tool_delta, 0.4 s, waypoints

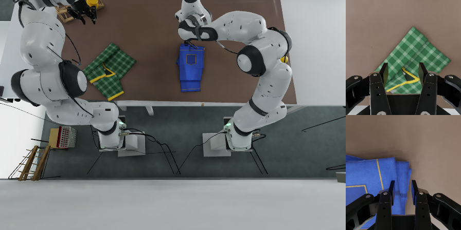R 94 1092 766, 0 100 0, 12 0 99, 30. L -442 873 733, 0 100 -1, 100 0 3, 50. Camera 1139, 0 97 25, 100 0 0

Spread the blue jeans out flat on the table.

R502504518501500499499 L500500500500499500501
